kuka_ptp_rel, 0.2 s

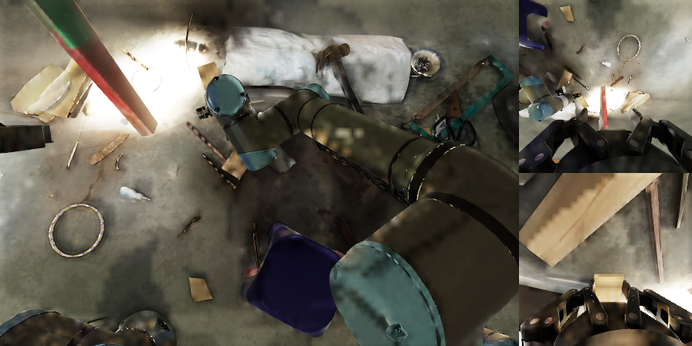R joints 123 -46 85 -154 -96 13, 611 174 14, 40 14 -91, -33 94 0, 57. L joints 72 -126 113 -102 -83 -14, 369 408 403, 45 0 -89, 1 100 1, 88. Camera 206 77 770, 27 -1 -96, -2 -100 0

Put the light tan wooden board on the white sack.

R: PTP_REL {A1 0.35, A2 -0.54, A3 -0.68, A4 1.28, A5 -0.14, A6 0.33}
R: GRIP(17.5)
